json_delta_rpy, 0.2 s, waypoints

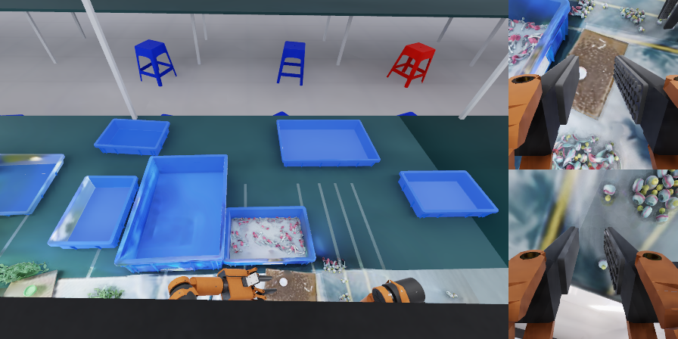R 204 -302 49, 0 0 -100, 45 -89 0, 23. L 300 -65 143, 22 -71 -67, -95 -31 1, 31. Base. Camera 52 -2 971, 67 -1 -74, 1 -100 2

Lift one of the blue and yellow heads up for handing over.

{"right": {"position": {"x": -2.3, "y": -0.6, "z": 0.4}, "rotation": {"roll": 0.0, "pitch": -0.3, "yaw": 13.2}, "grip": 0.34}, "left": {"position": {"x": -0.3, "y": -0.1, "z": 0.2}, "grip": 0.41}}
